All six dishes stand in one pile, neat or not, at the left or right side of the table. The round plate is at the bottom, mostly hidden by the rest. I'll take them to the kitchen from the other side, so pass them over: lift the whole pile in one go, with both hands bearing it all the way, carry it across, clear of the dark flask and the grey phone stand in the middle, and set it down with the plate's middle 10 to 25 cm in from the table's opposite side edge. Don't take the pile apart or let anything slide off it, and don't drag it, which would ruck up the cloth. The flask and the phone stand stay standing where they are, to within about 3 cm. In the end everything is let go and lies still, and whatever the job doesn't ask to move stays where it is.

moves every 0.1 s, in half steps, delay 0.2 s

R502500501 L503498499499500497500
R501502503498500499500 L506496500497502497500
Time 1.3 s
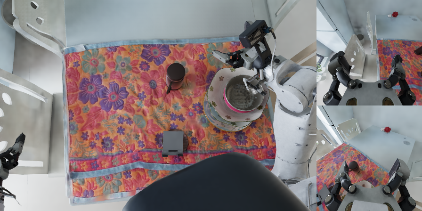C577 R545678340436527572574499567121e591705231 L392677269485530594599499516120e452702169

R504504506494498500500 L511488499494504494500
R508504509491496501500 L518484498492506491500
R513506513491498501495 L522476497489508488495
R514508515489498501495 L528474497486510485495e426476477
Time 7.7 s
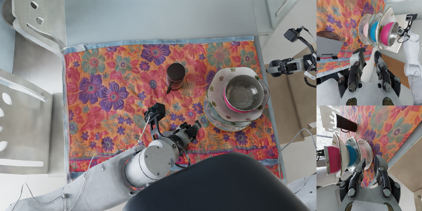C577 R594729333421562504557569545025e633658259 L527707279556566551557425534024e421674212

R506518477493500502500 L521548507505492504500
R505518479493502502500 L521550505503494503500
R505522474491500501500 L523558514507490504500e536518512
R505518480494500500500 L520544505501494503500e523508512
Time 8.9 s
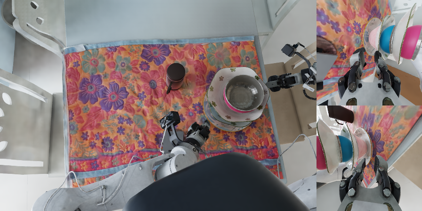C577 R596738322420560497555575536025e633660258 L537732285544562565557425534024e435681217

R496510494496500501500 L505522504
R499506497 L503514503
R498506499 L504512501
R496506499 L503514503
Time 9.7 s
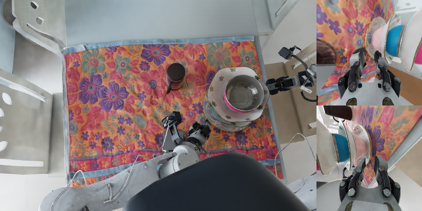C577 R595741320420559494555577533025e632663258 L539738287543562565557425534024e439683217

L502506501
hold
hold
hold
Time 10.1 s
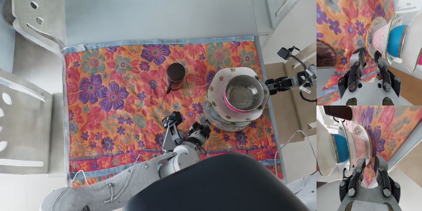C577 R594741320419559494554577533025e631663259 L539739287543562565557425534024e439683218

hold
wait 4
R489510501 L503512510
R478518501498502499500 L506526519
R467526497 L506534525
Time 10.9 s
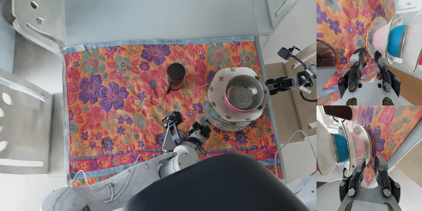C577 R594742320420559494555577533025e631663259 L539739287543562565557425534024e440683218

R465524497 L509532524
R469520498 L509526522
R482512498 L504514512
R484510499 L503512510
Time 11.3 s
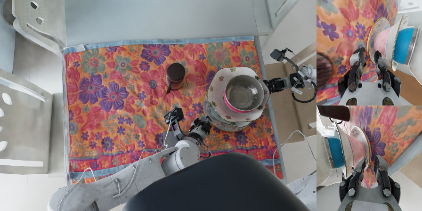C577 R589746320420560495555577532025e630665259 L541745292544562565557425534024e444683219

R484510497 L507512511
R482510496 L506512513
R487510495 L505510510
R487512495 L505508510
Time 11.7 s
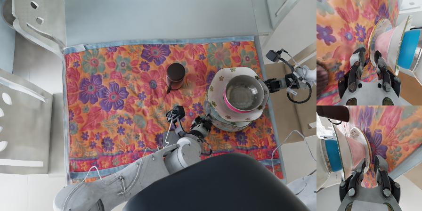C577 R586748320420560495555577532025e629666259 L543748294543562565557425534024e447683220

R490508499 L502506505
R488506498 L502506505e508508494
R490508499 L504508508e512508496
R491508497 L504506508
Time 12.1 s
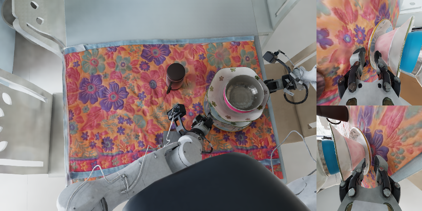C577 R584749320420559494555577532025e629667259 L544749296543562565557425534024e449684221

R492504497498500499476 L501500504501498498476
R498502499498500499476 L499498502501498498476
R499500497500500500488 L497500501500498500489
R498500499500500500495 L501496503
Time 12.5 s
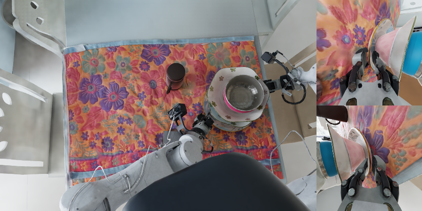C577 R583750320420560494555577532009e628668259 L544750296543562565557425534008e450684220

R498500499500500500495 L501496503
R498500499500500500495 L501496503
L501496503
L501496503
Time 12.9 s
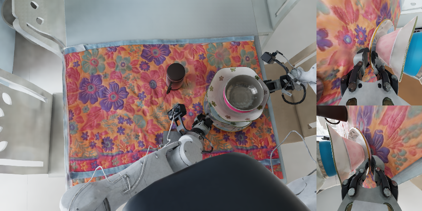C577 R583750320420560494555577532006e628668259 L544751296543563565557425534005e450685220

L501496503
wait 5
R498494499 L501492503
R498488499 L501486503
R499474502 L502470501
R499460504 L504456501
R500452506 L505448504
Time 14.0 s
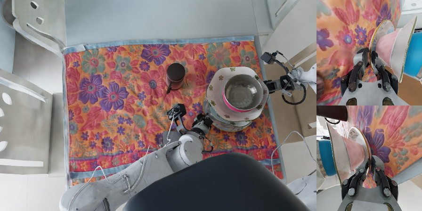C577 R583749319421560494556577531005e629666259 L544750296542563565557426535005e450684220

R501452504 L505448504
R501468504 L504464501
R499486504 L504482501
R499496504 L504492501
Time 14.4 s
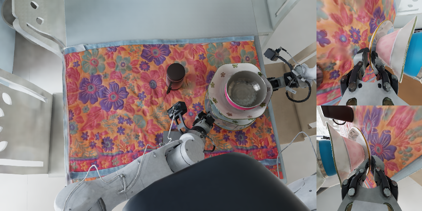C577 R583741319420560494556577531005e633660258 L544742296542563565557426535005e447683221

R501496504 L504492501
R501496504 L504492501
R501496504 L504492501
R501496504 L504494501
R499496504 L504494501
L504496501
L504496499
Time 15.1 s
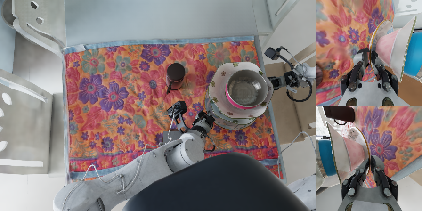C577 R583741319420560494556577532005e633659258 L544741297542563565557425535005e447683221

L503498499
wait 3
R497480501 L501482498
R496462501 L501464498
R491440501 L494444500
R485430499 L488434498
R475426500 L477432499
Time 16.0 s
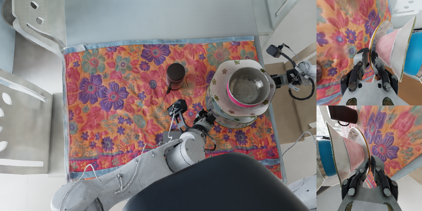C577 R583735320420560494556577532005e635654258 L543735297542562566557425534005e445682222

R466430499 L470436496
R456436500 L459442497
R449442501499498502495 L453446496
R440448503 L444454496500498500496
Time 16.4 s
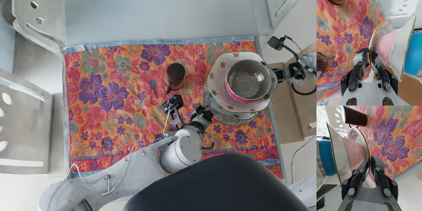C577 R577721320421560494556577531005e637642258 L538721297543562566556425534005e439679222

R435452503502496501495 L440458496
R432460502 L436466497e442464491
R429466503 L434472496499498502496e442458491
R453478501 L458486498
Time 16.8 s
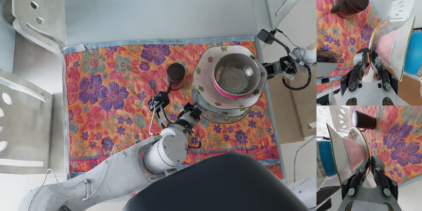C577 R566712320421561493556577532005e637638259 L527712296542562566556425535005e429675219

R453482501501496503495 L457490496
R437482498e490560503 L441488493
R449482501 L454490497500498500495
R449484500502498505496 L455494495498496499495e464466488
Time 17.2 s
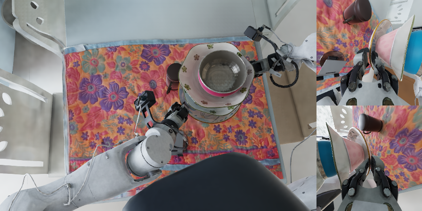C577 R555708320422561492556576532005e637643259 L516708296542562567556425535006e420669217

R436490495499496502496 L443496489e455460478
R448486497 L451496494
R449488495 L451498494499498502495
R436492491499496502496 L441500488499496502495
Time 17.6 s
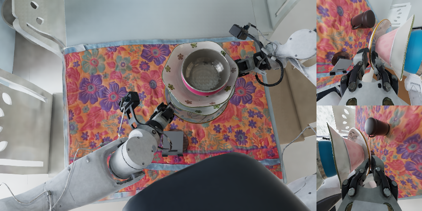C577 R545706320421561491555577533005e634654260 L506705295541562567555424536006e411663212

R449494493 L452500492
R448494491 L453500490
R437496487500496500495 L439500486498498499496
R451498489 L453504490
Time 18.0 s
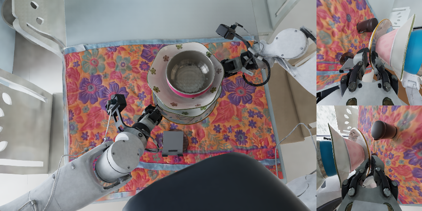C577 R535704319421560490554577534005e630661262 L497705293539562568555425537006e406659206

R449496489 L453504488499496502495
R436500482499496502496 L439504481
R450498485 L452504486
R450498485 L453504484498496499495
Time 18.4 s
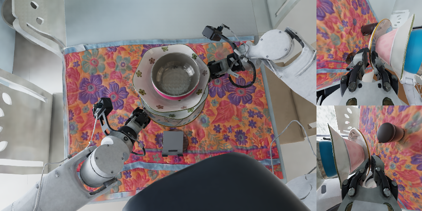C577 R524704317421561489554577535005e625666265 L487704290539562569554425537006e401656199

R438500479500496500496 L441504475
R451500483 L453508482
R451500481501496503496 L454508480499496502495
R438502477 L441508474
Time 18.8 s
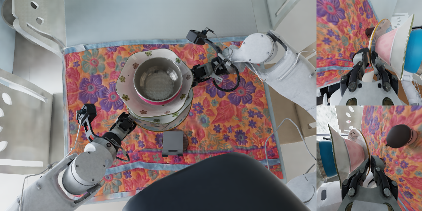C577 R514704314421560487553577536005e620671268 L477704287538562569553424538006e396651189

R452502479499496502496 L455510478497496501495
R453502477 L455512476
R440506471500496500496 L443512468498496499495
R453506476e465528505 L456514474496496501495
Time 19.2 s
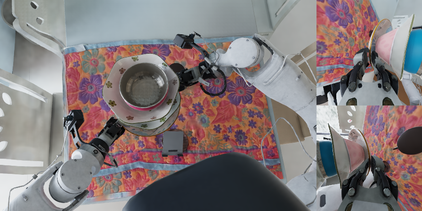C577 R505705311421560486552577537005e614675270 L468705283536561570553424538006e394647181

R453508476499496502496e465528503 L458516475497496501495
R441512469499496502496 L446518467
R454510474 L457518472
R457512472 L458522473496496499495
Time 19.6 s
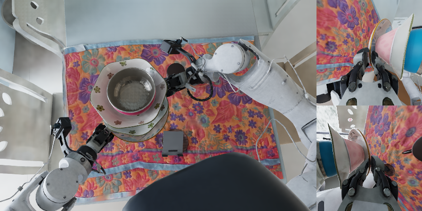C577 R495706307421560485552577538005e608679271 L459706278535561571553425539006e393643172

R446520467500496500496 L448526465
R457516472 L459526471496496501495
R458518473 L460530474496494501495
R448526467 L450536468
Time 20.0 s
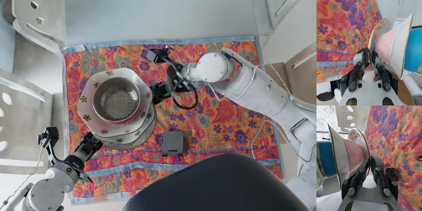C577 R487710302422560484551577539005e602683272 L451709272535562571552425540006e393640163

R460522469 L461532472
R464526471499496502496 L463538473
R454538467 L457546471
R464532471e468526487 L465540473
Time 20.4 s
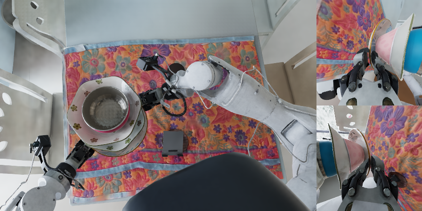C577 R479714298422560484551577539005e597686271 L444714268533562571552425541006e394638159

R469536473e472524484 L470544475
R463546473497496501496 L464554475500496500495
R473538474 L472548476
R478542478 L477552481
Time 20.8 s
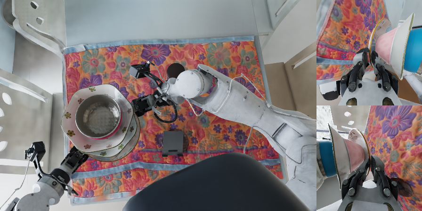C577 R473722294422560484551576540005e592689269 L438721264533561572552425540006e394638157

R474554478 L474562485
R481544476 L479552482e503522499
R486546480 L484554484e504528501
R482558485 L482566490
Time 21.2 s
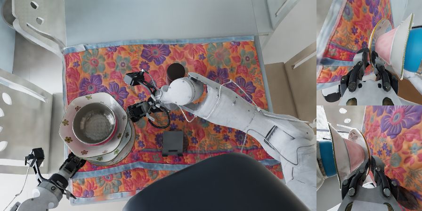C577 R469731291422560483551577540005e588692267 L434731261533561572551425541006e394641158

R487548483 L486556487
R491540484 L491550490
R489546488 L489554494
R493548485e481516481 L492556491
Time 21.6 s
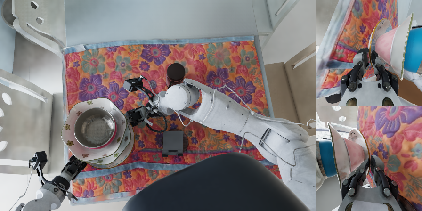C577 R467741290422560483551577540005e586694265 L432740259533561572551425541006e395646160

R494536487e483514482 L492544491
R493520489 L493530496
R493514489 L493524496
R493508489499498502519 L491516495498498499518
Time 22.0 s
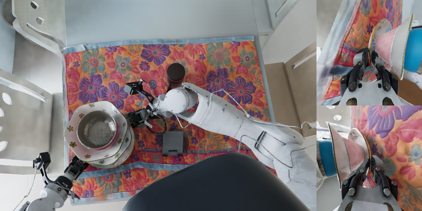C577 R467749289422561483551576540005e583696263 L432749259533561572551425541006e395651163

R494506487499498502519 L494514492496498499518
R496504488500498500514 L492512491496498501514
R503510492 L483516488494496504500
R503510492 L481516487494496504500
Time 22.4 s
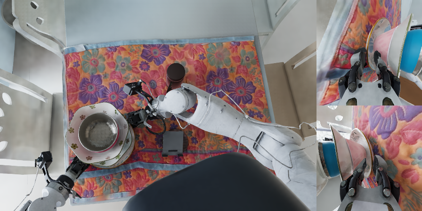C577 R466749289421559482549578540021e583697262 L434749260534560572550423540022e396652164

R504512493 L481516487495496502500
R503510492 L485514488
R511500498 L489502483
R519490500 L488490479
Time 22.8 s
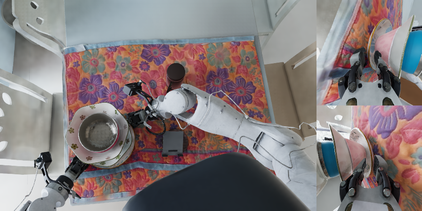C577 R466749289421559482549577540022e583697262 L432750259533561572550424541023e396651163

R533470509 L488472468
R544458513 L484458461
R551444517 L479444455
R554436516 L478434452
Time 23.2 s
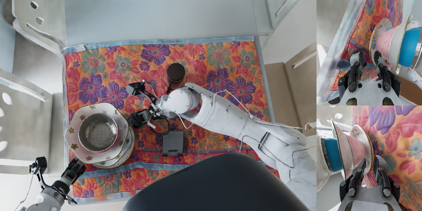C577 R470746289422560482550577540022e587696262 L429747254532562572550425542023e395647159

R550430515 L479430455
R548430514 L480432459
R538442511 L485442470
R530452510 L487450476
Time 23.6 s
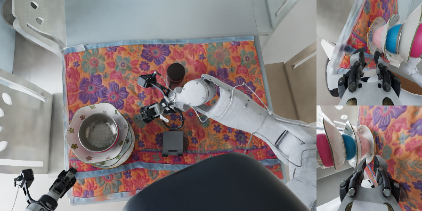C577 R480733291422560482550577540022e597692263 L425734244532562571550425543023e396634149

R518474504 L494472487
R507492504e500504494 L497490497
Re496506494
hold
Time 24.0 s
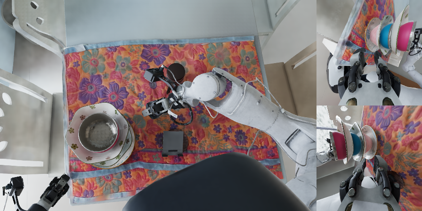C577 R485725293422560482550577540022e602689264 L423726240532562572551425543023e399627143

hold
hold
hold
hold
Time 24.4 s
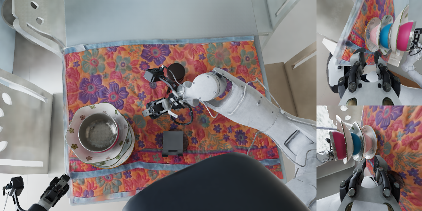C577 R485725293422560482550577540022e602690264 L423726240532562572550425542023e399627143

hold
hold
hold
hold
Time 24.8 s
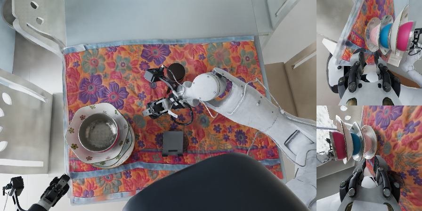C577 R485725293422560482550577540022e602690264 L423726240532562572550425542023e399627143

hold
hold
hold
hold
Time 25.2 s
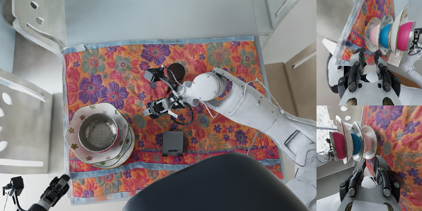C577 R485725293422560482550577540022e602690264 L423726240532562572550425542023e399627143

done
